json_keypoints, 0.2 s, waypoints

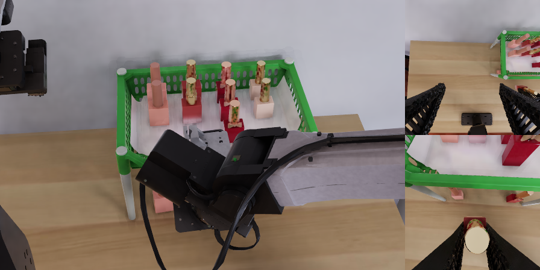R 224 21 116, 61 6 -79, 8 -100 -1, 31. L 283 273 300, 47 -1 -88, 1 -100 2, 94. Camera -250 64 742, 70 -6 -71, -8 -100 0
{"right": {"points": [150.9, 14.6, 211.0, 222.4, 46.9, 116.7, 226.3, -4.1, 116.1]}, "left": {"points": [226.1, 275.0, 405.5, 283.6, 216.4, 301.1, 282.5, 330.3, 298.6]}}

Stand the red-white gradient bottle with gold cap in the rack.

{"right": {"points": [181.0, 24.1, 287.2, 251.0, 41.9, 188.8, 253.0, -2.8, 192.3]}, "left": {"points": [225.9, 275.0, 405.6, 283.5, 216.3, 301.2, 282.4, 330.2, 298.7]}}
